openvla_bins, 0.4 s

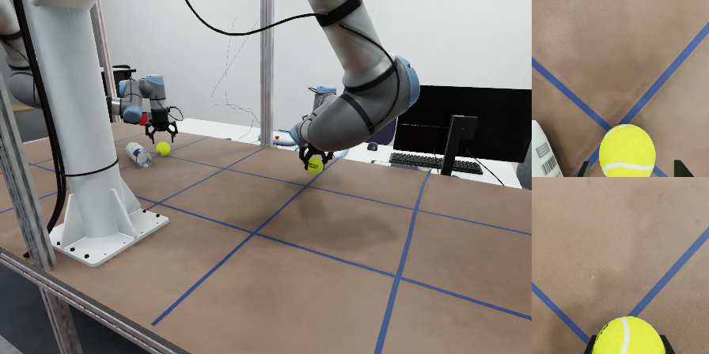R 196 -37 1307, -6 91 41, 97 -3 23, 67. L -510 -169 1604, 0 93 38, 98 -8 20, 88. Camera 520, 1 -93 -38

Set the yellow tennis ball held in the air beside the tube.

75 97 121 144 118 153 81 157 110 86 108 142 94 255
